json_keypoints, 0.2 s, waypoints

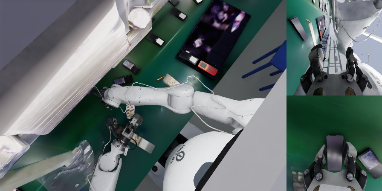R 588 19 19, 49 15 -86, 30 -95 1, 56. L 324 -14 201, 16 -99 4, 7 5 100, 71. Camera 274 6 952, 13 -15 -98, -76 -65 0
{"right": {"points": [529.6, 1.1, 122.4, 576.9, 54.9, 19.0, 599.6, -17.3, 19.5]}, "left": {"points": [305.8, 104.9, 196.4, 327.5, -11.4, 246.4, 321.3, -15.8, 155.5]}}

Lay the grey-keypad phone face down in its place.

{"right": {"points": [528.4, 2.1, 120.4, 572.7, 63.1, 16.7, 599.9, -23.4, 17.0]}, "left": {"points": [305.8, 104.9, 196.3, 327.5, -11.4, 246.5, 321.3, -15.8, 155.0]}}
